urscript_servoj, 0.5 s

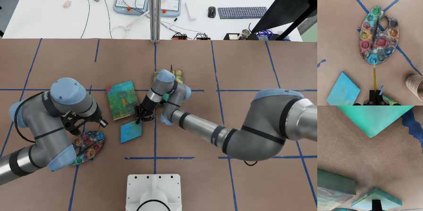R joints 32 -21 20 -17 155 130, 388 91 26, -57 49 -66, -65 -76 -1, 0. L joints -34 -111 -116 -82 -113 -204, 365 252 143, -4 4 -100, 65 76 1, 5. Camera 194 -4 829, 34 -2 -94, -1 -100 2
servoj([0.5669, -0.3657, 0.3497, -0.2983, 2.7108, 2.2649]) # right
rq_move(255) # right
servoj([-0.5889, -1.9347, -2.0238, -1.4351, -1.9795, -3.5660]) # left
rq_move(241) # left

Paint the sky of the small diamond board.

servoj([0.5631, -0.3698, 0.3499, -0.3030, 2.7047, 2.2645]) # right
rq_move(254) # right
servoj([-0.5738, -1.9277, -1.9925, -1.4792, -1.9690, -3.5766]) # left
rq_move(255) # left
